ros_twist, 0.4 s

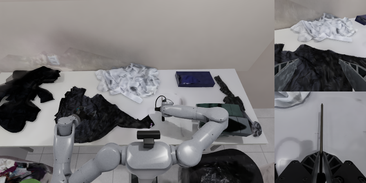R 432 -151 49, 46 -3 -89, -4 -100 1, 5. L 353 395 206, 76 -32 -57, -38 -92 1, 83. Camera -200 39 1247, 56 1 -83, -1 -100 -2

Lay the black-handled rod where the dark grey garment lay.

right_twist: {linear: {x: 0.003, y: 0.002, z: 0.050}, angular: {x: 0.01, y: 0.01, z: 0.00}}
right_gripper: {position: 0.000}
left_twist: {linear: {x: 0.000, y: 0.000, z: 0.000}, angular: {x: 0.00, y: 0.00, z: 0.00}}
left_gripper: {position: 0.083}
